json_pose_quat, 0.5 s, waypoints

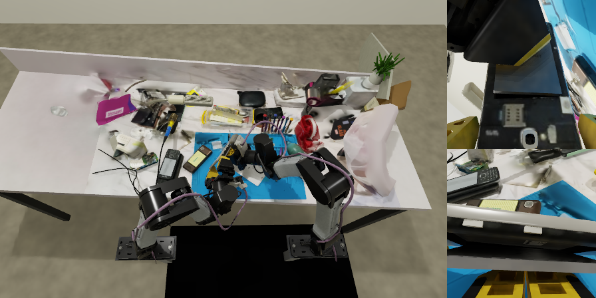R 349 14 55, 32 85 -41, 90 -41 -15, 0. L 290 51 93, 99 8 -10, -13 45 -89, 77. Camera -111 46 962, 47 -2 -88, -1 -100 1
{"right": {"position": [0.349, 0.014, 0.055], "rotation": [0.345, -0.726, -0.419, -0.422], "gripper": 0.000}, "left": {"position": [0.290, 0.051, 0.093], "rotation": [0.586, -0.413, 0.616, -0.326], "gripper": 0.077}}

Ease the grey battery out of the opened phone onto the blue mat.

{"right": {"position": [0.351, 0.017, 0.053], "rotation": [0.338, -0.727, -0.415, -0.429]}, "left": {"position": [0.288, 0.052, 0.089], "rotation": [0.595, -0.393, 0.629, -0.308], "gripper": 0.035}}
